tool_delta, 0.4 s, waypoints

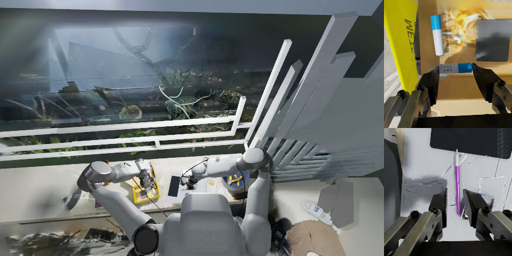R -24 1393 442, -22 98 -1, -1 1 100, 24. L -295 1441 464, 0 100 0, -92 -1 -38, 43. Camera 1470, 0 83 56, 100 -1 0

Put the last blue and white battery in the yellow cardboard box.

R499505501498499499499 L499500503500500500457
